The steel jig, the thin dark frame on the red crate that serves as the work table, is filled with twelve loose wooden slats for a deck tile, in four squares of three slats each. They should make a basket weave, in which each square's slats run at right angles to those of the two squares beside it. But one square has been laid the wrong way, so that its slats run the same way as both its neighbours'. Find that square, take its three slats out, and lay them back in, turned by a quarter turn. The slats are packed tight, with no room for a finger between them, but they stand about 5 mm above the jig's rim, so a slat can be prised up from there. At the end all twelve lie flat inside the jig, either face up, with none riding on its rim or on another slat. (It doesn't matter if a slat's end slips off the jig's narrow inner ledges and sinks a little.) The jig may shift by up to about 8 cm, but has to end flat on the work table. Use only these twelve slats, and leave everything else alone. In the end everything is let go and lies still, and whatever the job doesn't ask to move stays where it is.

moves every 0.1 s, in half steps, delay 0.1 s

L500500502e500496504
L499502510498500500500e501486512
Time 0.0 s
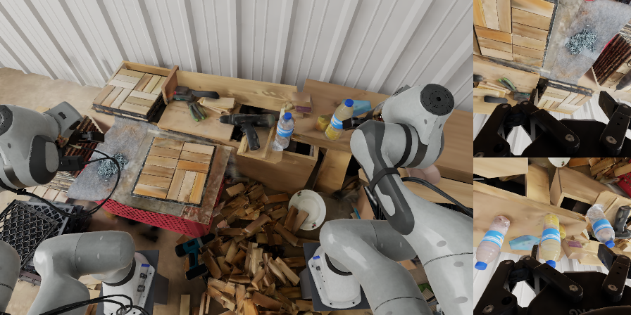C559 R597677389499588548400500498088e585634239 L377678381498588547400499498088e396633233

L500504522496500502500e501468528
L498504536492502503500e501452548
L501506544490502503500e501442563
L502512555490502503500e500438574
L505520563488504503500e501436587
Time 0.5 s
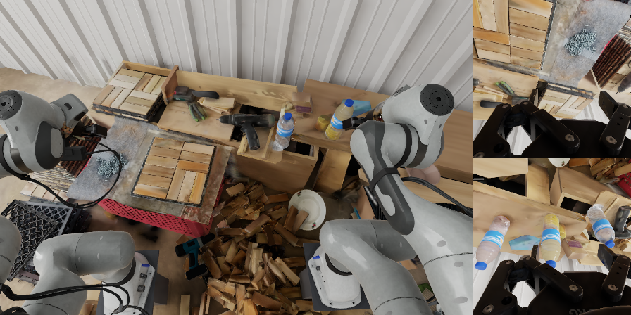C559 R597677389499588548400500498088e585634239 L377680388497591541400497499088e396624243

L508530571486506502500e501434603
L509538580486506502500e499438619
L515550586486506502500e498446627
L519564587484508500500e497456636
L524574589484508498500e496468644
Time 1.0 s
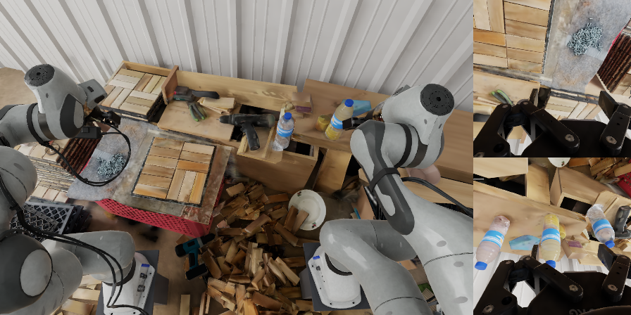C559 R597677389499588548400500498088e585634239 L380692407497596528400495505088e395610271

L527586587484508498500e496482646
L533596582484508496500e496496646
L536606576485508494500e494510644
L539612569485508494500e493522638
L540614559487508494500e492532628
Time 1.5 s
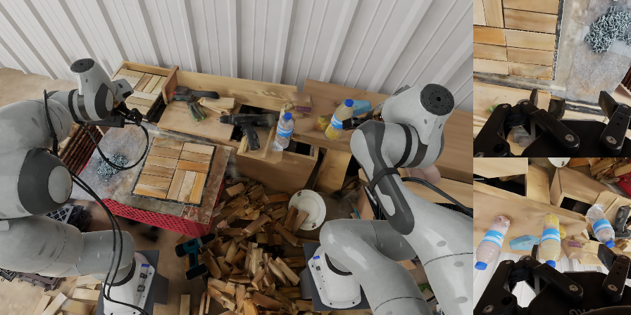C559 R597677389499588548400500498088e585634239 L389721429502599511401500513088e393609311

L543610551487506493500e493538616
L538606540489506493500e493544602
L535596532491506493500e494544588
L534584522493504493500e496542572
L527568515493502493500e496536554
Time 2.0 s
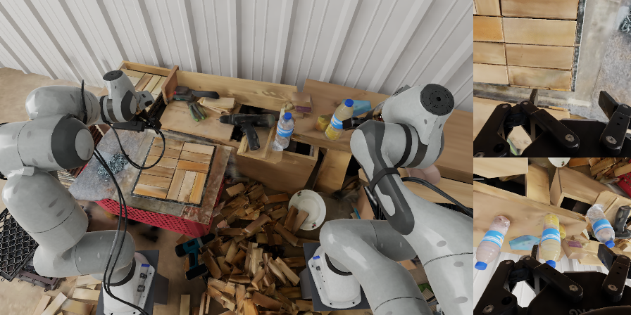C559 R597677389499588548400500498088e585634239 L399749438508600500402508518088e392618337

L519548512494502495500e498528540
L511526509e498516522
L506506505e499504506
hold
hold
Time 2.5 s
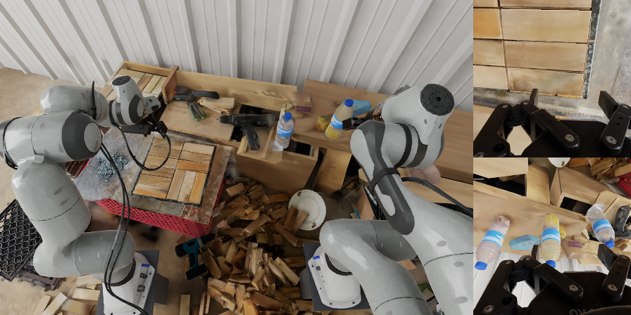C559 R597677389499588548400500498088e585634239 L401756439510599498402510519088e391623345

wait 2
L500522502500500500474
L500546502500500500474
L497562506500500500477
L497558508500500500487
L497534508
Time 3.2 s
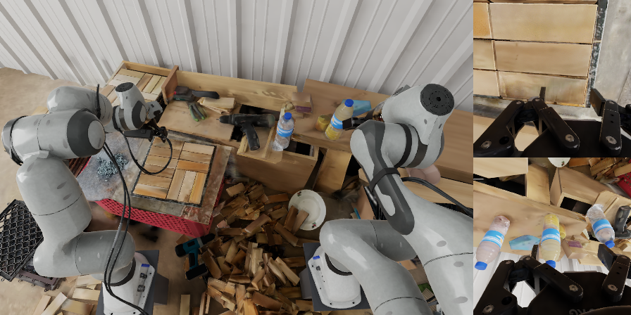C559 R597677389499588548400500498088e585634239 L401765439510599498402510518064e391626348

L498520504
L504506500
L512502499
L516502498
L514502498
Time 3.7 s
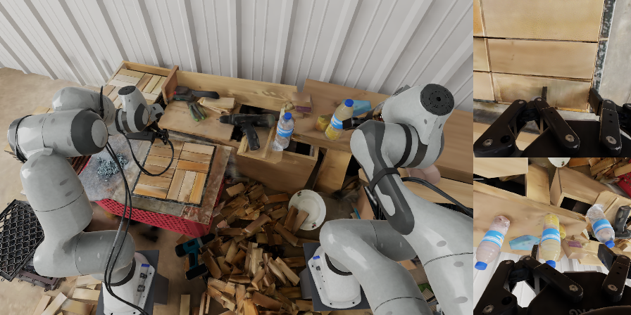C559 R597677389499588548400500498088e585634239 L403769440510599497402511519062e391628351

L505500490
L504500484
L504500478
L504500478
L506502487
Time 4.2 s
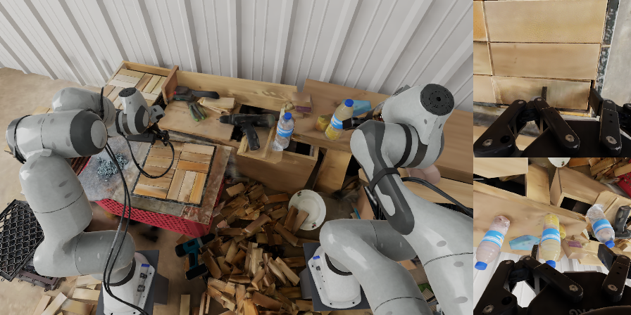C559 R597677389499588548400500498088e585634239 L403769437510600498402510518062e391628350

L507502493
L510502501
L511502507
L515502514
L516502516
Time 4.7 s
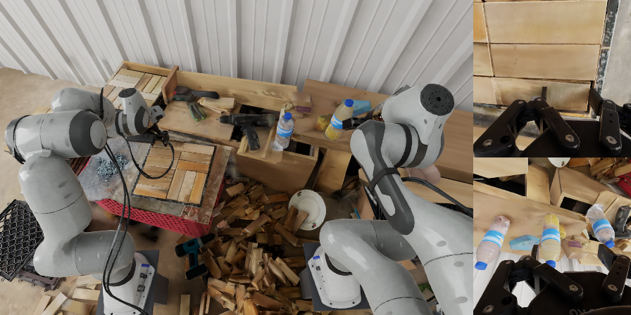C559 R597677389499588548400500498088e585634239 L403769437510600498402510518063e391627349

L515502514
L514502516
L505502511
L497500508
L494490503
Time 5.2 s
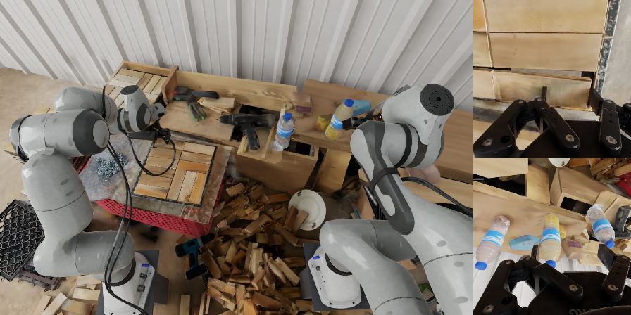C559 R597677389499588548400500498088e585634239 L404769440510599498402510518062e392629351

L492478503
L508478497502506504492
L523486492501510508492
L527496489501510508494
L517496494503506506500
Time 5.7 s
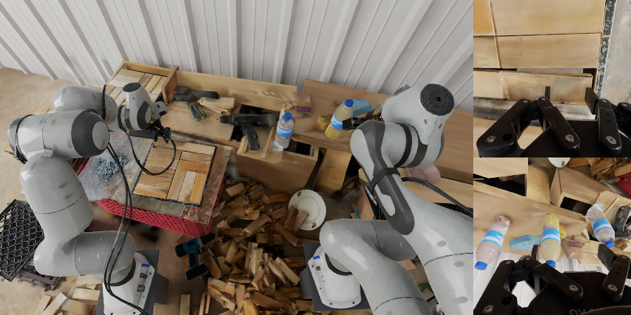C559 R597677389499588548400500498088e585634239 L407765440507600498403507523054e393627349

L507496495501504506500
L509498495501506506500
L514496498501506506500
L510496497501504506500
L509496495502504504500
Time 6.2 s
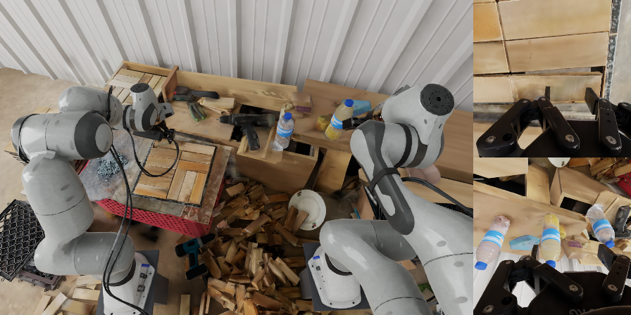C559 R597677389499588548400500498088e585634239 L411764439502600499404502529054e396626348

L504498496502546502500
L498500500500586502500
L496500502500596500500
L496502502500596500500
L500502500500594500500
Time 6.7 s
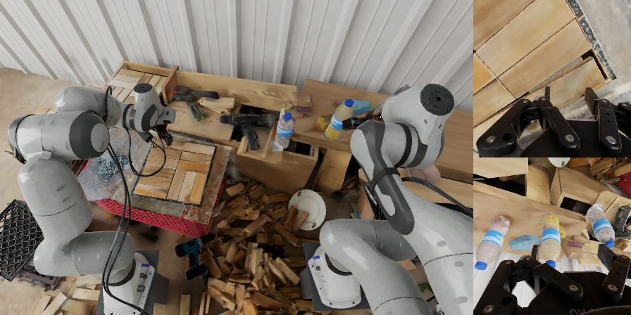C559 R597677389499588548400500498088e585634239 L411764438500600500447500585054e393626347

L500502500498594500500
L500502502498596500500
L498500502498596500500
L498502502500552498500
L500502500500510498500
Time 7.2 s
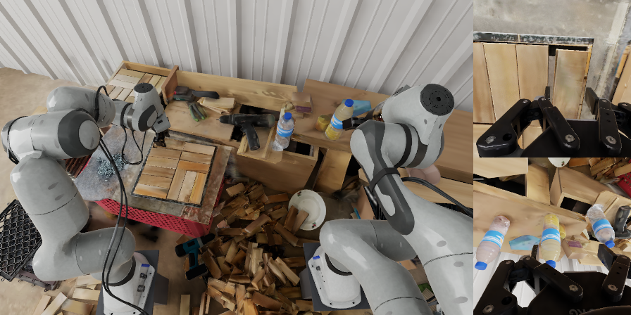C559 R597677389499588548400500498088e585634239 L411764438500600499522501598054e388626348

hold
L504502500
hold
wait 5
L488504503
L475508505
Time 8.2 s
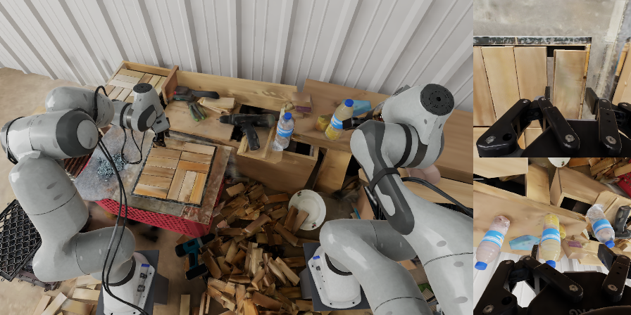C559 R597677389499588548400500498088e585634239 L411764438500600499522501598054e387627349

L469512509
L471512509
L473510509
L473508507
L481506504
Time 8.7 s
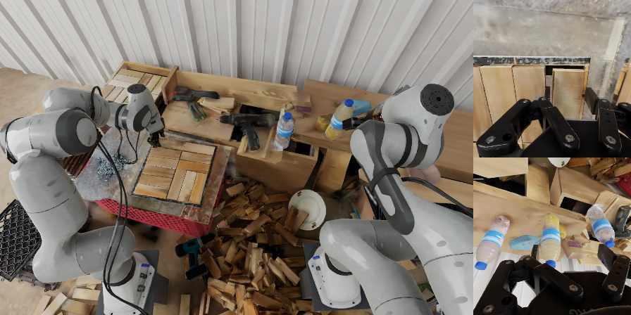C559 R597677389499588548400500498088e585634239 L403767441500600499522501598054e385629350

L485506504
L487504505
L485504504500498500500
L486504502
L492502501
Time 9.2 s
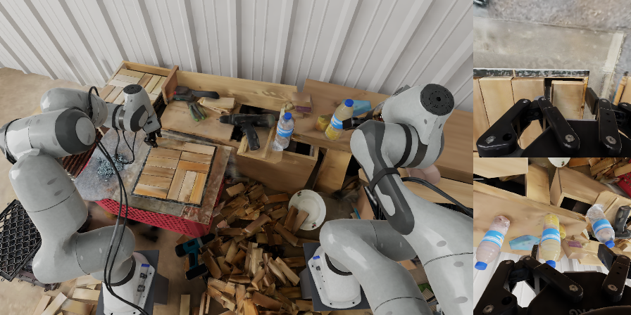C559 R597677389499588548400500498088e585634239 L400768441500600499521501598054e384630351

L498506502
L500510502
L500510502
hold
hold
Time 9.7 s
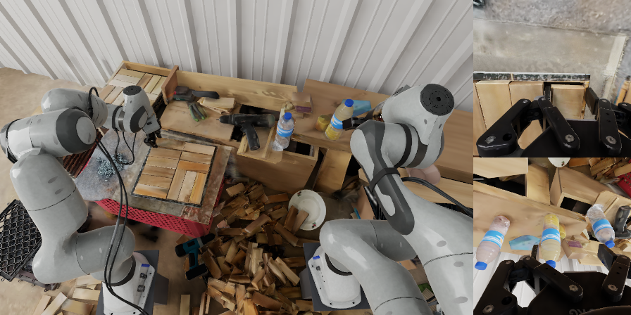C559 R597677389499588548400500498088e585634239 L399770442501600499521501598054e383631352

hold
L500498500500500502460
L500496500500500502460
L500496498500500500460
L500496500500500500460
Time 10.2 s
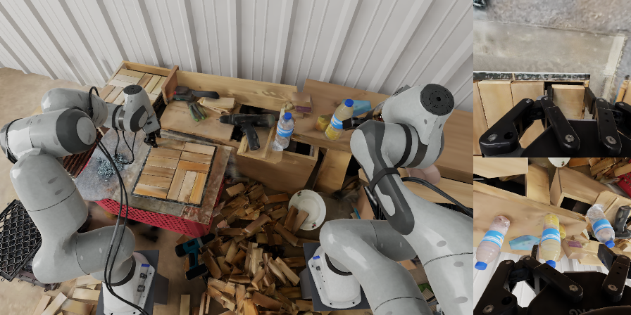C559 R597677389499588548400500498088e585634239 L399769442500600499521501598048e383630351

L500498500500500500460
L500496500500500500460
L500488500
L500480498
L502460498
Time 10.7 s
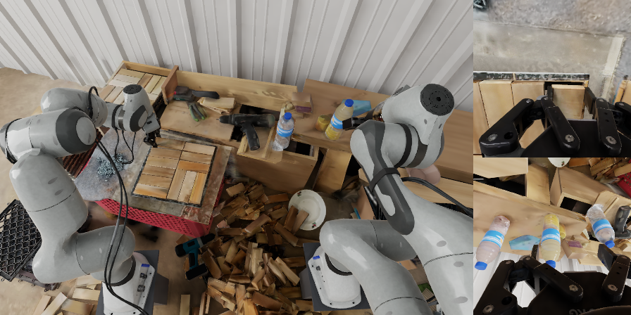C559 R597677389499588548400500498088e585634239 L399767442499600499521501598048e384629350

L502448496
L500466496
L500492496
L502510496
hold
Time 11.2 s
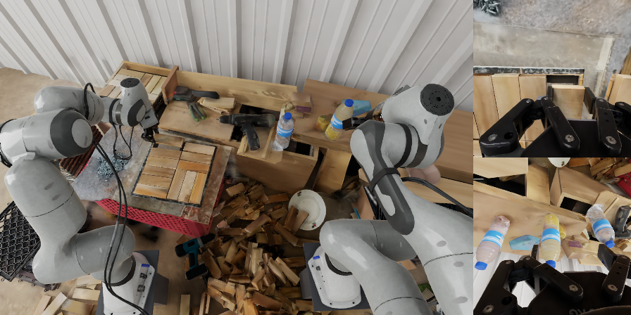C559 R597677389499588548400500498088e585634239 L399761441499600499521501598048e384626347

hold
hold
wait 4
L520500484500488500490
L538500466500476500490
L553502454500470500490
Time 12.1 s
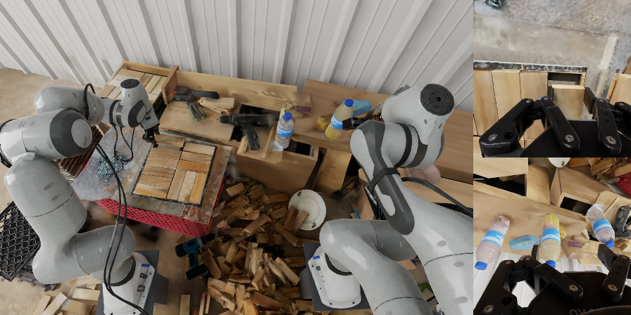C559 R597677389499588548400500498088e585634239 L402761439500600499515501599048e385625346

L553502454502468500490
L534502469502478500490
L536502470500480500490
L542502464500472500490
L540504466500478502490
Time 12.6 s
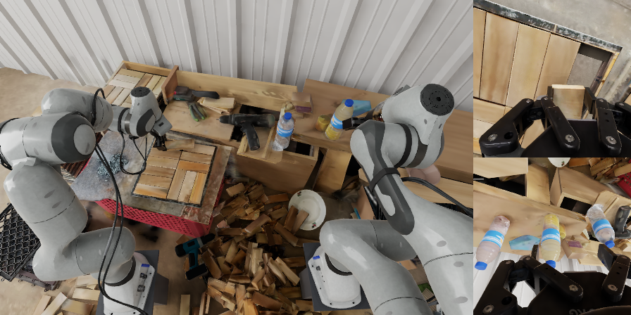C559 R597677389499588548400500498088e585634239 L413761429501600499490501599048e390621342

L542502466502478502490
L542502466500472500490
L542502466500478500490
L544500467502478500490
L544500469502472502490
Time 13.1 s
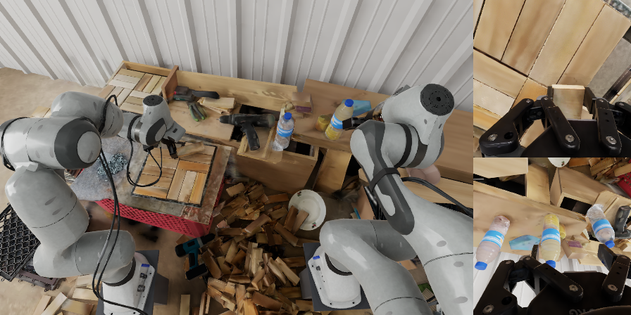C559 R597677389499588548400500498088e585634239 L426762419501600499466501594048e396618338

L544504467500478502490
L539502474500482500490
L526502483502482500490
L526504481502486500490
L526502483500488500490
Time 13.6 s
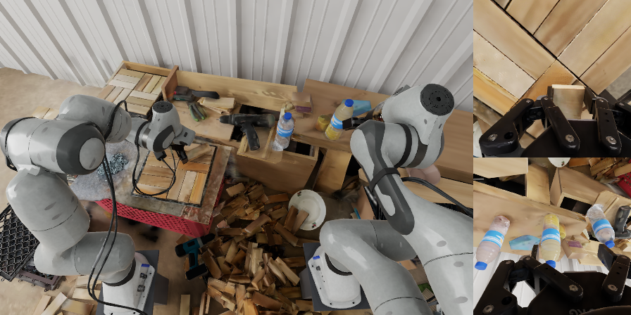C559 R597677389499588548400500498088e585634239 L435762412501600499451501587048e400617335

L511500491500492500490
L509504495
L511508495502496502490
L513510495
L510512497500498500490
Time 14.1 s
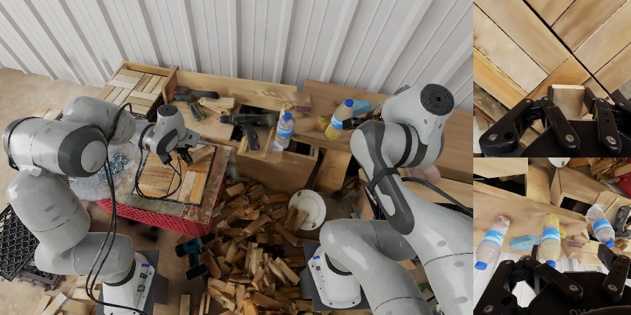C559 R597677389499588548400500498088e585634239 L439764409500600499446501584048e401617335

L508512497500496500490
L506508499
L504506500
L500506504
L498506504500500500514
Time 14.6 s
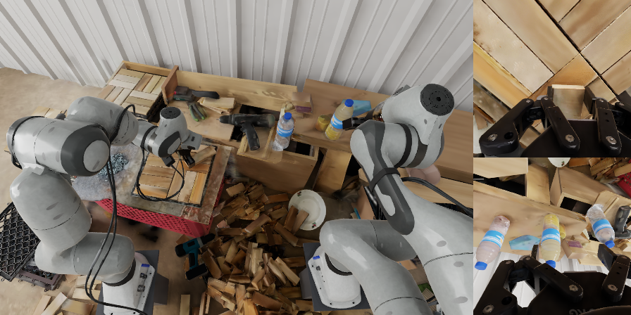C559 R597677389499588548400500498088e585634239 L440765409501600499445501583048e402618336

L502504502500500500509
L502502502502500500509
hold
hold
hold
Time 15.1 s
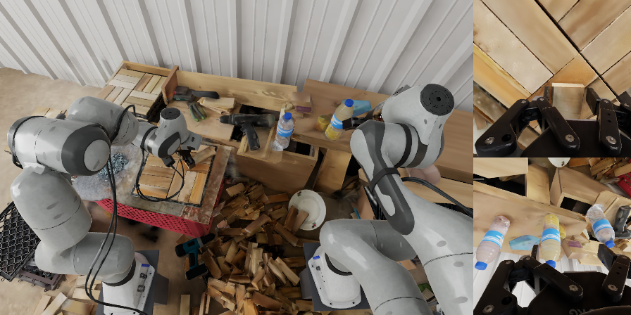C559 R597677389499588548400500498088e585634239 L440766409501600499445501583057e402618336

hold
hold
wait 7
L486484502498488498500
L469468505498476498500
L445470504496470498500
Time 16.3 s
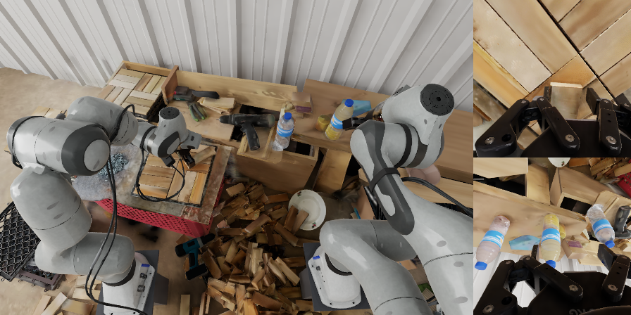C559 R597677389499588548400500498088e585634239 L439764410501600500439501579057e402618336

L436488501496468498500
L452504501496478496500
L451502505498478496500
L447498504498472496500
L449498502498478498500
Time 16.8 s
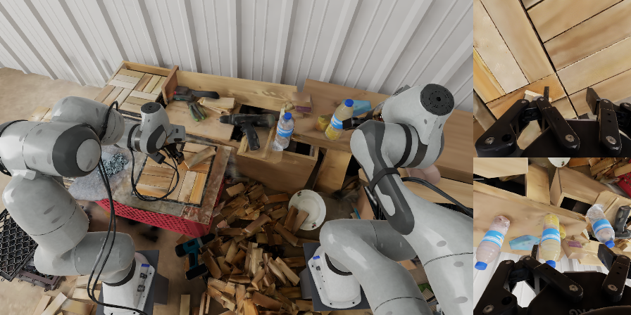C559 R597677389499588548400500498088e585634239 L422762412504600498419505558057e397615333

L450496500498478498500
L447496502498472496500
L447498502498478496500
L456498501498482496500
L466498502498480496500
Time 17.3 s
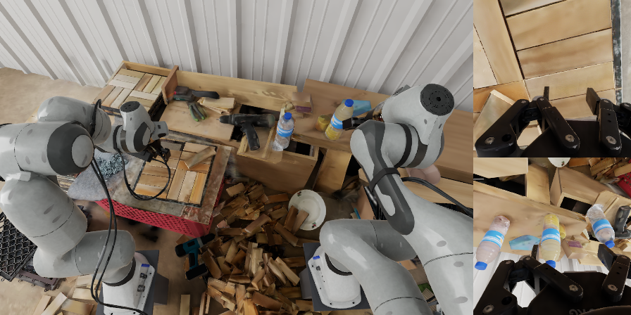C559 R597677389499588548400500498088e585634239 L409762413507600498409508540057e394615332

L457498503498480498500
L466498502498486498500
L482498500498488498500
L482498500498490498500
L482498500498492498500
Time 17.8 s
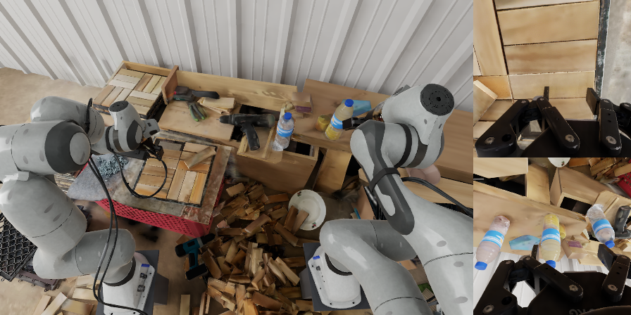C559 R597677389499588548400500498088e585634239 L401762414509600498404509527057e392615332

L486498500498492498500
L488500501498494498500
L488500501498494500500
L488500501500494498500
L490498501500494498500
